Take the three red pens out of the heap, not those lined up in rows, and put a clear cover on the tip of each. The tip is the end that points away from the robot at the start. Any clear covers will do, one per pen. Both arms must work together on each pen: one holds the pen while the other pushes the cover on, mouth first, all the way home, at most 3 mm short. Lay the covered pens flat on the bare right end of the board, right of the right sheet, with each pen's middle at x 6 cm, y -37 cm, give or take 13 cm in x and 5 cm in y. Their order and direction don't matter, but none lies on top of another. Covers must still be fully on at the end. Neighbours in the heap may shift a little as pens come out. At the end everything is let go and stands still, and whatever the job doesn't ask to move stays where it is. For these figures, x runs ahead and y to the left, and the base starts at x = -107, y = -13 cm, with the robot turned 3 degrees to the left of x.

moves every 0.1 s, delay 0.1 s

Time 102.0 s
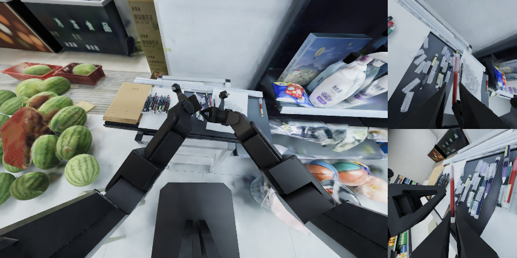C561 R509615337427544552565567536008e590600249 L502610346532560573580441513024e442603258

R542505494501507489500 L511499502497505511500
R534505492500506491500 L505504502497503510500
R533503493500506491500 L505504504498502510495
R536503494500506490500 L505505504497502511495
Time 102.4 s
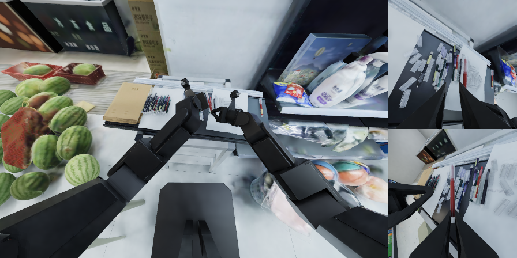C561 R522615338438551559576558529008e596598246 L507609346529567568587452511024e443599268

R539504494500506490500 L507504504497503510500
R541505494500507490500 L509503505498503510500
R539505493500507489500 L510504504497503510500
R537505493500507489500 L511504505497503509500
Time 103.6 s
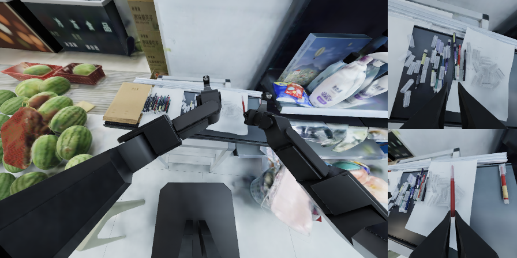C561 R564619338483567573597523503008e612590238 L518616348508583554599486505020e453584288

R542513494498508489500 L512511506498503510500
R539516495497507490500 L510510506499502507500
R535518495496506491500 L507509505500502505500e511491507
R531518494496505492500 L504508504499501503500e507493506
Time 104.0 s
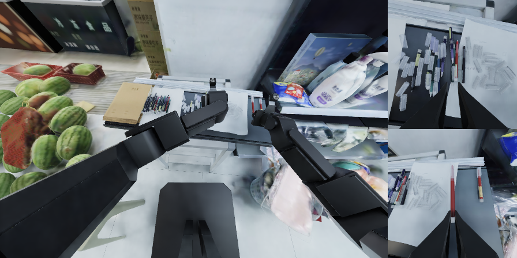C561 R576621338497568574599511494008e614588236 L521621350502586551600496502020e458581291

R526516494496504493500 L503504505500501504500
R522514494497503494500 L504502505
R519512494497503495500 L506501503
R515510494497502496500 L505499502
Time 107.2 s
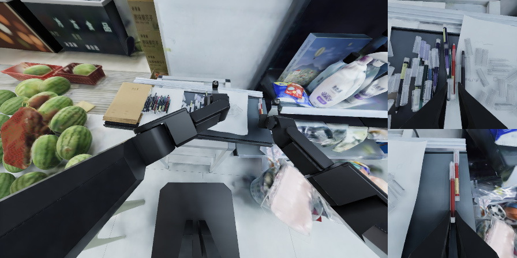C561 R592634339511577563599497485008e616586240 L524629357499585552600501500020e465579293

R490506500498500503500 L498509496e499498501
R490506500498500503516 L498508495498499499495e499498501
R490506500498500503516 L498504498499501501495
R489505500499499503511 L496504498499500501492
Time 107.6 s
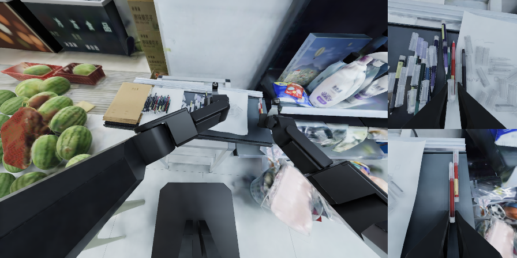C561 R592634340512577563599497484016e616586241 L525631357500586552600500501016e465579293

R488505499499499503500 L496505498498499500494
R488505499499499503500 L496506497498499500495
R488505499499499503500 L495504498499499500495
R488505499499499503500 L496503499499500500495
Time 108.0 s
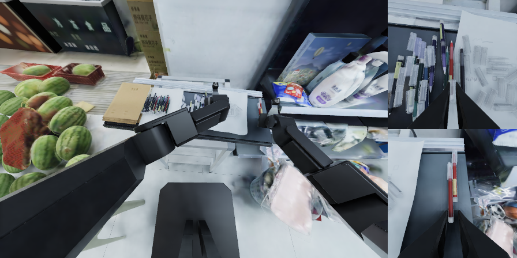C561 R592634340512577563599497484021e616586241 L525631356500586552600500500011e465579293

R489505499499499503500 L498502499499500500495
R489505499499499503500 L498502499499499500506
R489505499499499503500 L498502499
R489502499499499503500 L498502499
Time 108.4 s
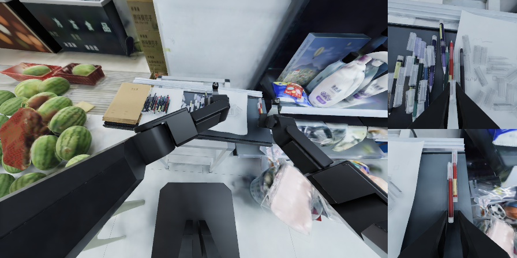C561 R592634340512577563599498484021e616586241 L525631356500586552600500500011e465579293

R490500499499499503500 L498502499
R490492499 L498499499
R490483499 L497495500
R485467498 L492484504502499497500
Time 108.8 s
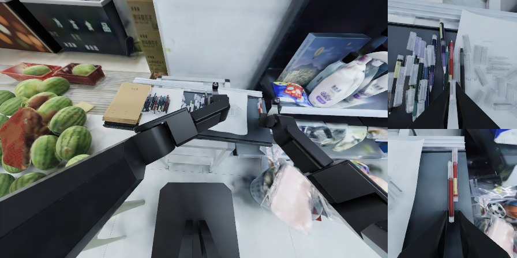C561 R591634339511579561599499485022e616585241 L525631356500586550600500501011e464579293

R481452499503499501500 L486475509504499495500
R473453504505498499500 L479469515507498491500
R469459508506497499500 L478467518508496488500
R465469505504497500500 L478467517508496487500
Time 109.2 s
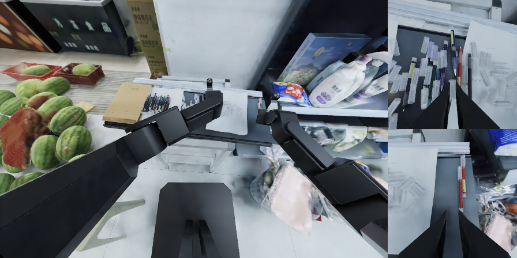C561 R584623338510580559599499484022e615585244 L518625358504585553600493504011e457579293

R458477506503496502495 L479474513507497488500
R455481509503496502495 L478476513507497488500
R458482511504497501492 L477477513507496488500
R457485511504497501492 L475476514508496488500
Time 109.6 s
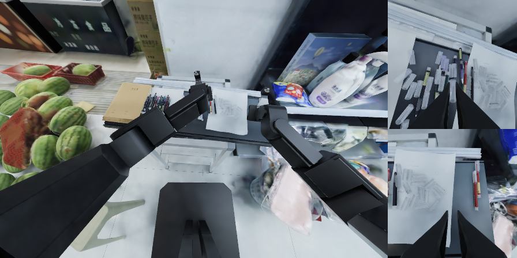C561 R570619339509580559599499487017e610588250 L509618363515580559597476508011e446583290

R459487510503497501493 L475477514508496487500
R460490511502497501495 L474478514507496488500
R463491512502498501500 L473479514507495489500
R464494512501498501500 L473479515508495489500
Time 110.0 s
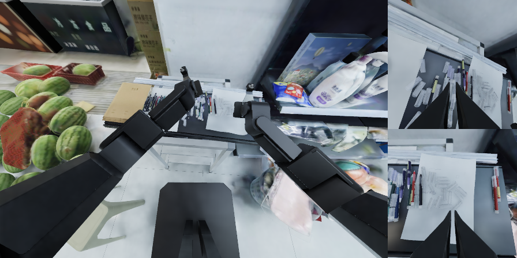C561 R554616342505579561600500492005e600591258 L500613368525572565591460510011e438586284

R465494512 L473480514507495488500
R465495512502499500496 L471482513507495489500
R464497513502498500500 L471481514508495489500
R465498512 L472481514507495489500
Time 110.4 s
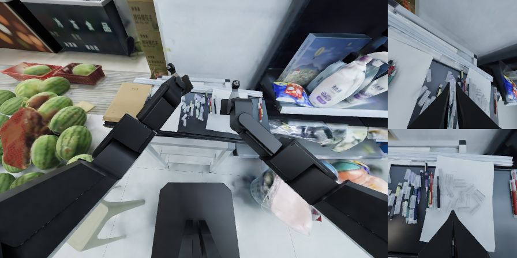C561 R539616345503579561600501495000e590593265 L491608373532562572582444511011e433589279

R469503516501499499500 L475484512506495492500
R473508517e477498516 L479485510505496494500
R479511516500499500506 L485489507504497495500
R488507510 L488491505503498498500
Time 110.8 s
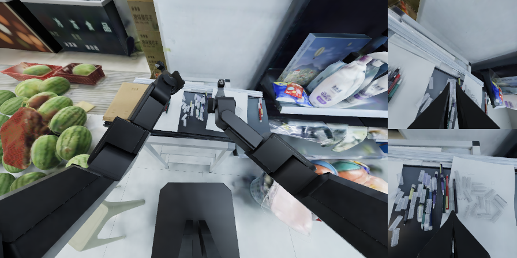C561 R527620350502579561600500497000e580593271 L484604376536553576574434511011e430591275

R497507509 L491493504502498499500
R500508509 L492493504503498499500
R502509507 L493493504503499498500
R501507505 L494495503
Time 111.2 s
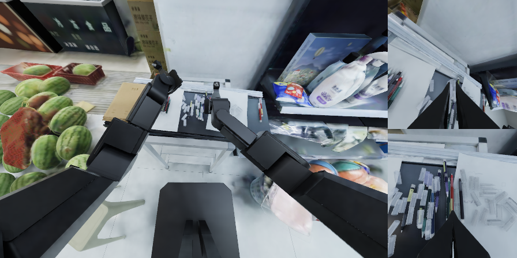C561 R524624353501579561600499499000e577594272 L482603377537551578572431510011e429591274

R502506505501502501514 L493496503
R502505504500502501506 L494495503
R502505503 L495495503
R502504503 L496494503
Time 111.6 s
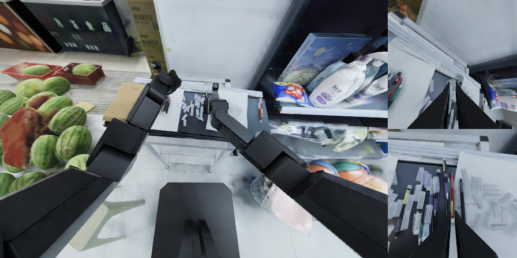C561 R524627354502579562600499499005e576594273 L481603377537550578571431510011e429591274

R502504502 L496494503
R501504502 L496495502
R501502501 L497495502
L499496501
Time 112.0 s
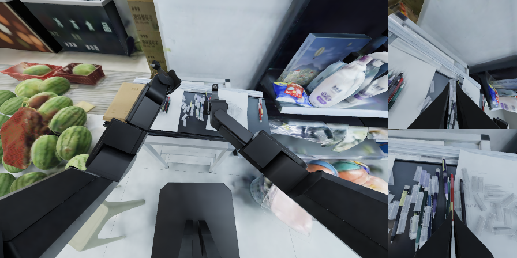C561 R524629355502579562600499499002e575594273 L480603378537550578571431511011e429591274

L500496501
L501497500
L501498500
L501498500
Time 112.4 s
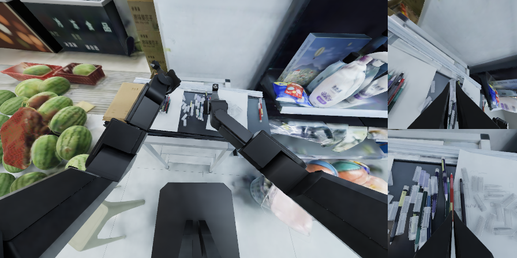C561 R524629355502579562600499498002e575594273 L480603378537550579572431511011e428591274

hold
hold
hold
hold
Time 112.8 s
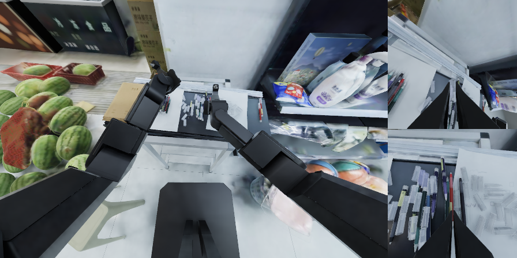C561 R525629355502579561600499497002e575594272 L480602378537550579572431510011e428591274

hold
R499501499500499501496
R499503499
R501504499500499500506
R501503500500498499506
R502502500500499499506
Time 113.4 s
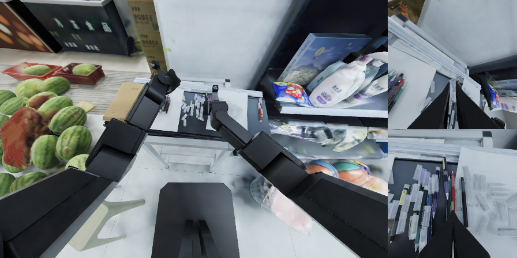C561 R524630355500579562600501499000e575595272 L480602378537550579572431510011e428591274

R503502500500500499505
R504502500
R504502500
R504502500
R504502500
R504502500
R503502500
R502501500
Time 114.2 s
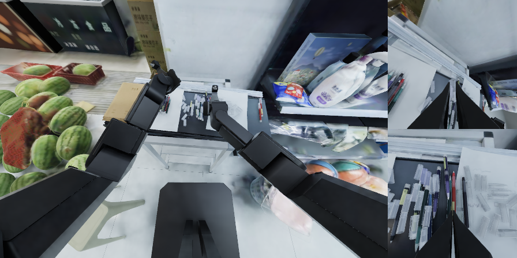C561 R524631355500579562600501500000e575595271 L480602378537550579572431510011e428591274

R502500500
R502499500
R502499500
R502499500
R502499500
R502499500
R502499500500500500505
hold
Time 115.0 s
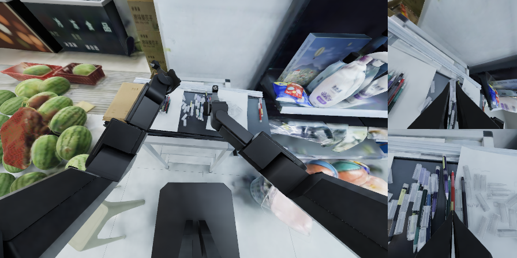C561 R524631355500579562600500499000e575595271 L480602378536550579572431510011e428591274

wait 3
R499501500
R499502500
R499504500
R499506499
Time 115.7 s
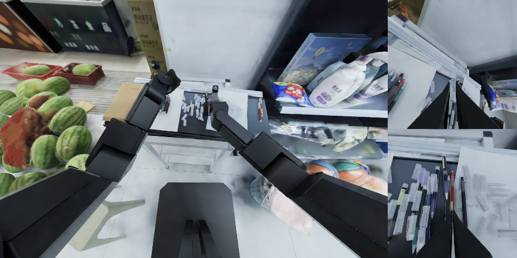C561 R524631355500579562600500500000e575595271 L480602378536550579572431510011e428591274

R500508498
R500509498
R501509497
R501508495
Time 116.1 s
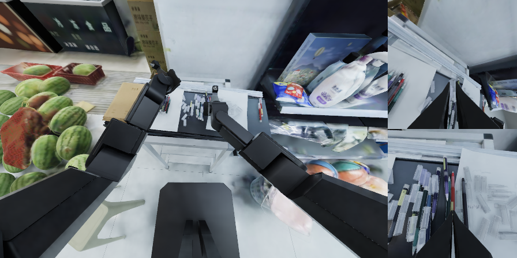C561 R524631355499577563600501501000e575595271 L480602378536550579572431510011e428591274

R502508492
R502508489
R501508483
R503508479
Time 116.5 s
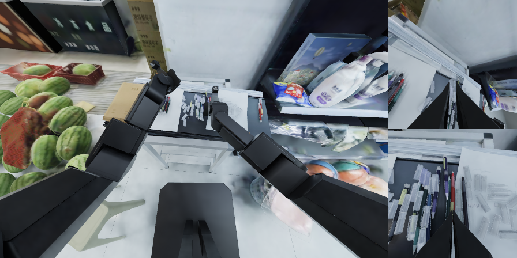C561 R524631354499577563600501500000e576595270 L480602378536550579572431510011e428591274

R503508476
R502508476
R500508478
R500507479
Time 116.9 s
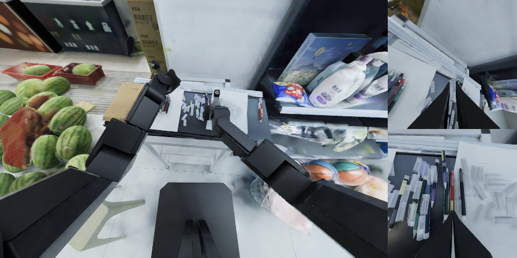C561 R525631348499577563600502499000e578597266 L480602378536550579572431510011e428591274

R500507484
R500507487
R500502492
R500498493
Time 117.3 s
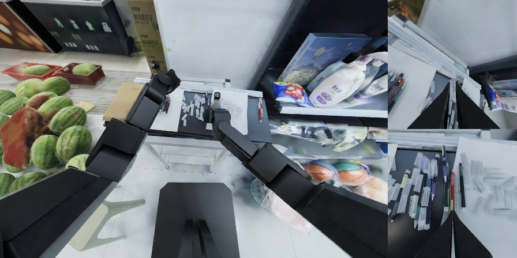C561 R525631345499578563600502499001e579598264 L480602378536550579572431510011e428591274

R500493496
R500490498
R499490500502498499521
R498489502503498499521
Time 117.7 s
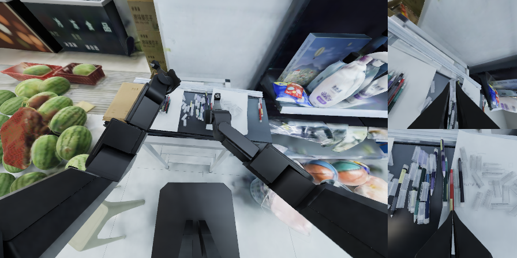C561 R525631342500580560600501499005e580598264 L480602378536550579572431510011e428591274

R498491502502499500512
R497492502
R498493503
R498493503
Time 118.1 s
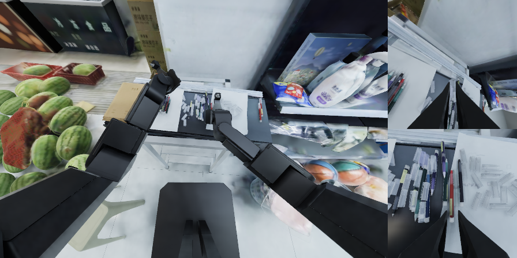C561 R526630342500580561600500500020e580598264 L480602378536550579572431510011e428591274

R499493503
R498494502
R499496501
R500497502
R500497502
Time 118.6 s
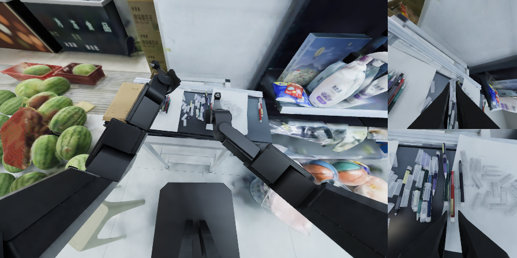C561 R525629342499579561600501500020e580598264 L480602378536550579572431510011e428591274

R500498501
R500498502
R500498501
R500498501
R500498501
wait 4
R500502500
R500504499
R500509498
R500513497
R501517495
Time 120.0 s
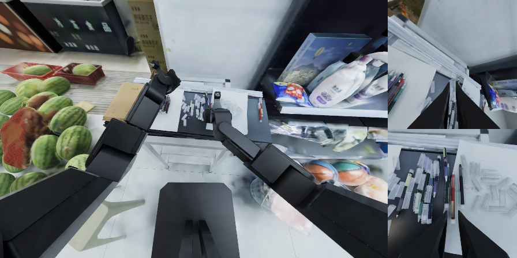C561 R525628344499577564600501501020e580598264 L480602378536550579572431510011e428591274

R501520493497500500500
R501521491496500500500
R501521490495501500500
R501517492496501500496
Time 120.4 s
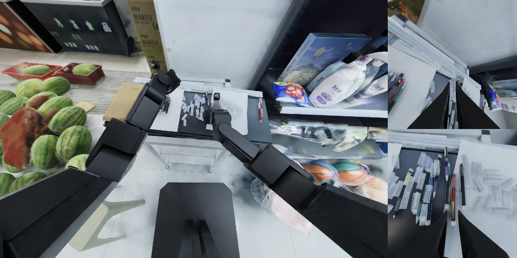C561 R525631344499576564600500502020e580598263 L480602378536550579572431510011e428591274

R500515493496501501500
R499514492496501501492
R500514492496501500492
R499513492496501500493
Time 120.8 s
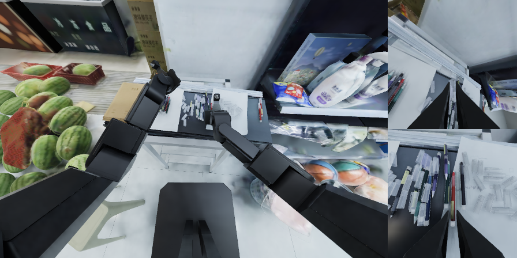C561 R525632344499577564600500502012e580598263 L480602378536550579572431510011e428591274

R500512493497501500495
R500510494497501500495
R499510494497501500495
R499510494497500500495
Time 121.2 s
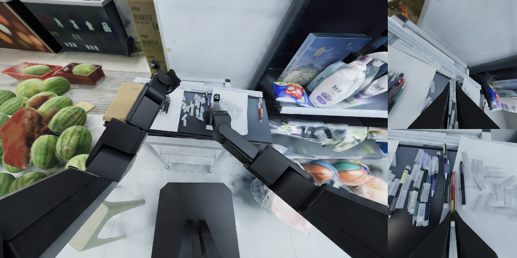C561 R525632343499577564600500502007e580598263 L480602378536550579572431510011e428591274

R499510494497500500506
R500510494497501500500
R501510494497501500500
R501510494497500500500
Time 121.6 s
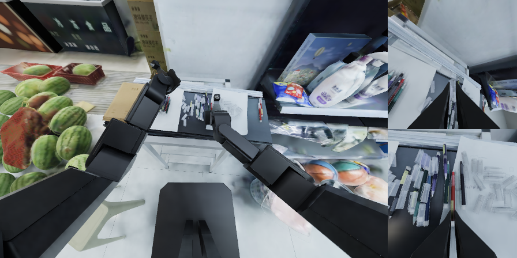C561 R525632344499576564600500502006e580598262 L480602378536550579572431510011e428591274

R500510494
R501508492497501500500
R501505490497501500500
R500497486
R500489484
R495478486500496503506
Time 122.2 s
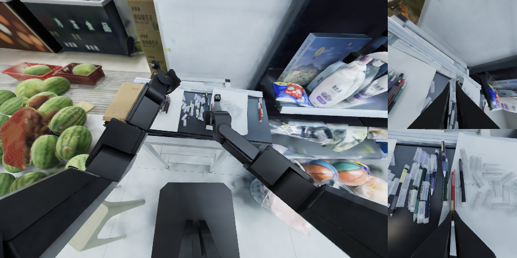C561 R525632341499579562600501500004e580599262 L480602378536550579572431510011e428591274

R495468492502495506506
R492466498504494512506 L504500500
R486470500505492517506 L507501500
R491476500505493517500 L511502500
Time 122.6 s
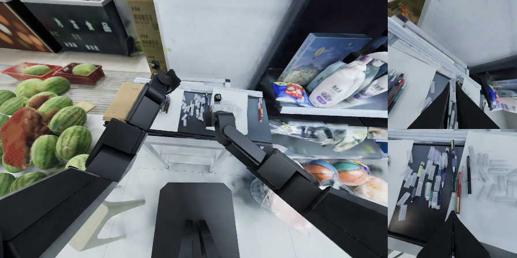C561 R521626336486579559599512507000e583599260 L480602378536550579572431510011e429591274

R494480499504493517500 L517504499
R494481500504493517500 L522505498
R494481501505493516500 L520506497
R494482501505494516500 L518507497
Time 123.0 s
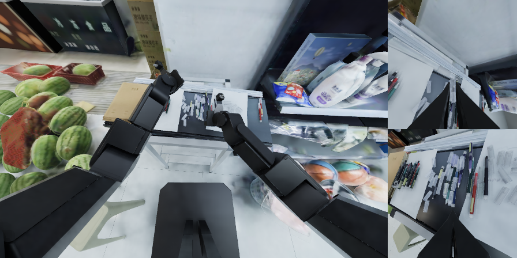C561 R516623335463573558593533517000e586600254 L483602378536549579572431510011e431592274

R494483501504494516500 L518507497
R494485501503493516500 L519507495
R496487503503494515500 L518506494
R504495505502498507500 L513506494
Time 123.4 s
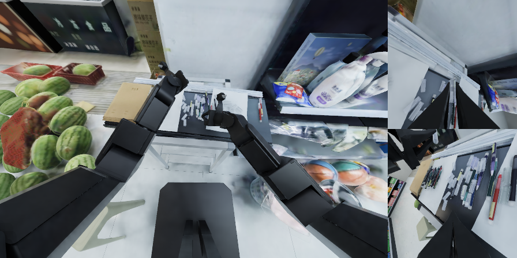C561 R509617333437556553576557531000e588601249 L489603377536549580572431510011e434593275

R503497506501499505500 L511506493
R499493505502497508500 L510506493
R498492506502497508500 L512504492
R500494506502498506500 L512503492
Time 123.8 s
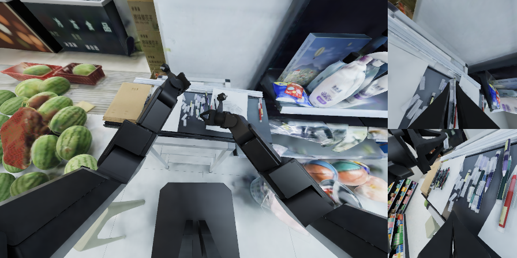C561 R507616334428548550567565535000e589601248 L491605376535549580572431511011e436593274

R499493508502499504500 L510502493
R499492510501499503500 L508502494
R498489511502499504500 L509502494
R499488511503500503500 L509502495
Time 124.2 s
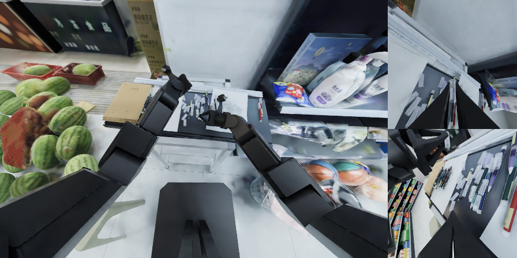C561 R506618334424544548563569536000e589601248 L492605374535549579572431511011e436594273

R499486511503500502500 L508502496
R498485510503500501500 L506502496
R498484509503500501500 L506501497
R497484508504500501500 L506501497
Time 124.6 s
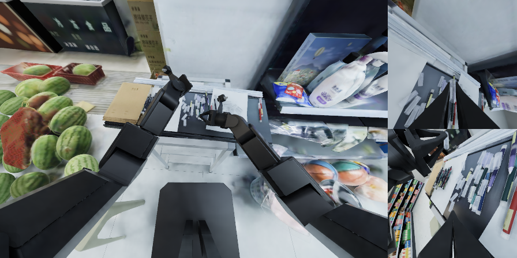C561 R506618334423543547562570536000e589601249 L492605374536549579572431510011e437594273

R497485508504500501500 L505501498
R497487506503500501500 L503501498
R498491504
R499495501
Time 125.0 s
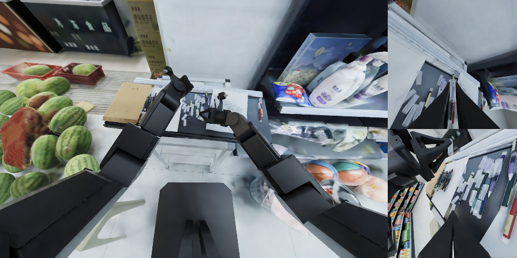C561 R506616336423542548562569537000e589600250 L494606373536549579572431510011e437595273

R499496501
R499496500
R499496500
R499497500
R500498500
hold
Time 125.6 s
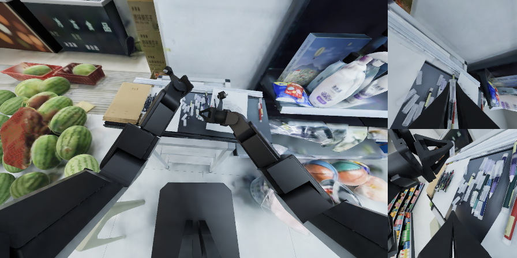C561 R506615336423541549561569538000e588600250 L494606373536549579572431510010e437595273

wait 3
R502500500500501497524
R504501500499503495524
R506501499500504491516
R506502498500505489500
R506502496499505487500
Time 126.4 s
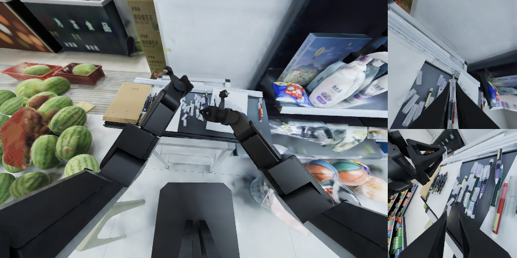C561 R510616338431549554570563533022e588600250 L494606373536549579572431510010e437595273

R507503495498505485500
R505501496499505486500
R505500497500506486500
R505502496499506485500
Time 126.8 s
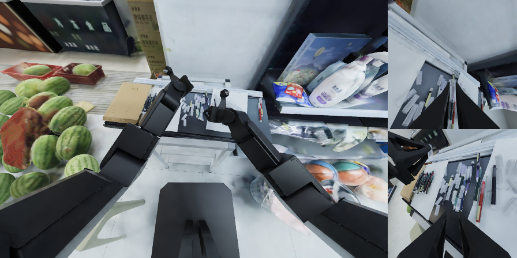C561 R515618338450563560586547522022e588600252 L494606373536549579572431510010e437595273

R504503495498505486500
R504503497498505486500
R506505498498506485500
R504506498499506485500
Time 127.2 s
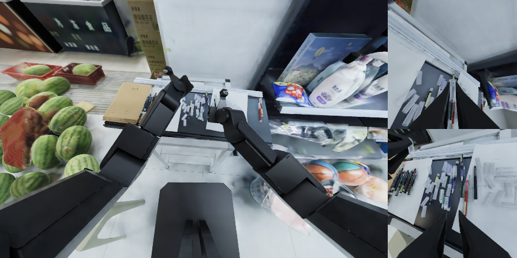C561 R520619338472573562596527510022e586599257 L494606373536549579572431510010e437595273

R506509498498506484500
R508517498496506484500
R510523500496507483500
R507528500497504489500
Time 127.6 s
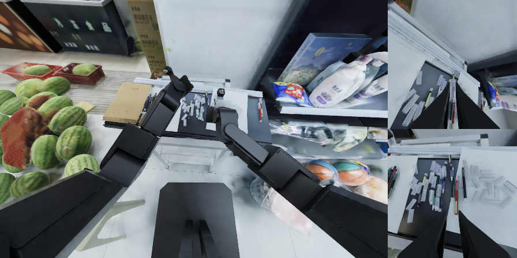C561 R524620338495577564600507500022e583597262 L494606373536549579572431510010e437595273

R500530499497500496500
R503530496496501498500
R503525494496501498500
R502525492495501499500
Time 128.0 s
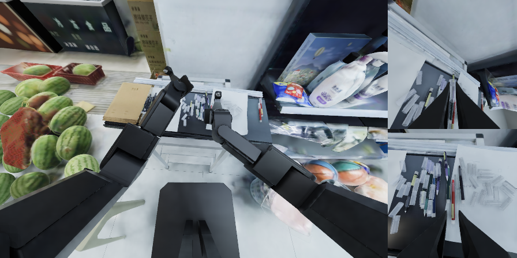C561 R524625340501576565600501498022e580598264 L494606373536549579572431510010e437595273

R502523493496501499500
R503522493496501499500
R503522492496500499500
R503521493496501499500
